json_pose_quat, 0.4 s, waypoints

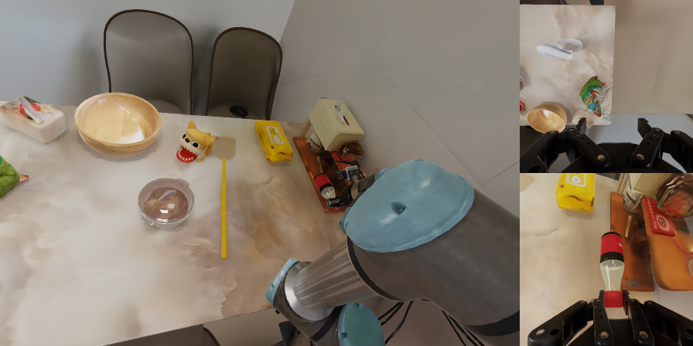R 383 -621 101, 36 -21 -91, 1 -97 23, 33. L 373 484 414, 47 1 -88, 0 100 1, 88. Camera -3 1 773, 57 -40 -72, -25 -92 31
{"right": {"position": [0.383, -0.621, 0.101], "rotation": [0.114, 0.977, 0.026, 0.181], "gripper": 0.033}, "left": {"position": [0.373, 0.484, 0.414], "rotation": [0.242, 0.002, 0.970, 0.004], "gripper": 0.088}}

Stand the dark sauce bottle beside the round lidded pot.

{"right": {"position": [0.363, -0.494, 0.168], "rotation": [0.162, 0.976, 0.143, 0.013], "gripper": 0.000}, "left": {"position": [0.424, 0.365, 0.436], "rotation": [0.279, 0.001, 0.960, 0.003]}}
